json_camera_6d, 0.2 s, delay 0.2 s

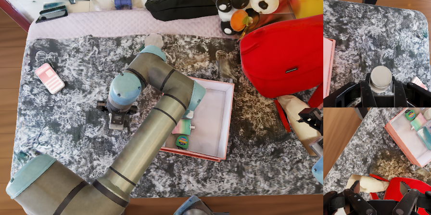R 461 74 700, 11 12 99, -62 -76 17, 88. L -178 19 858, -30 23 93, -95 -14 -27, 43. Camera 1097, 0 -21 -98
{"right": {"position": [0.461, 0.074, 0.700], "rotation": [-0.773, 0.634, 0.010, -0.624, -0.764, 0.165], "gripper": 0.088}, "left": {"position": [-0.178, 0.019, 0.858], "rotation": [-0.065, 0.963, -0.262, -0.953, -0.138, -0.271], "gripper": 0.043}}

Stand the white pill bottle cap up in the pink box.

{"right": {"position": [0.461, 0.074, 0.700], "rotation": [-0.772, 0.635, 0.011, -0.625, -0.763, 0.166], "gripper": 0.087}, "left": {"position": [0.023, 0.091, 0.899], "rotation": [-0.419, 0.594, -0.687, -0.846, -0.530, 0.058], "gripper": 0.003}}
